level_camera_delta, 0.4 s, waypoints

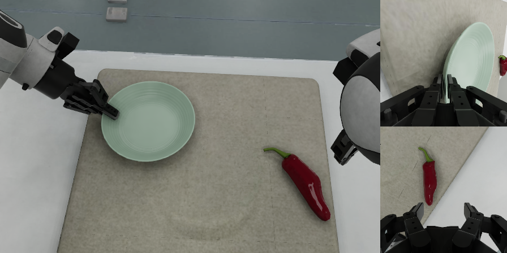R 272 545 277, 1 100 0, 87 0 48, 66. L -172 684 429, 70 69 -17, 67 -72 -15, 7. Camera 757, 0 87 50, 100 0 0

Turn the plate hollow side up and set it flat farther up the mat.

R500500500500500500501 L496501501502504504493
